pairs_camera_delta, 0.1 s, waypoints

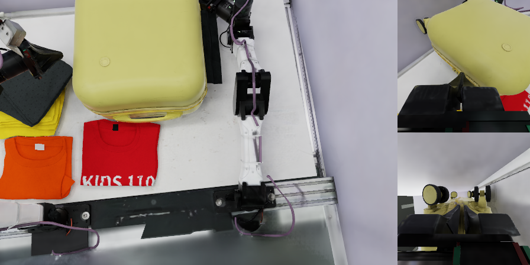R -14 -460 890, -76 -63 17, 0 26 97, 9. L -397 -221 723, 70 -58 42, 70 67 -23, 0. Camera 885, 0 -20 -98

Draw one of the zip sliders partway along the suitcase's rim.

R: position x=+27 y=+1 z=-22 rotation rx=+5.1 ry=+0.1 rz=+0.0 grip=-1 | L: position x=-20 y=+9 z=+0 rotation rx=+7.5 ry=-2.3 rz=+0.6
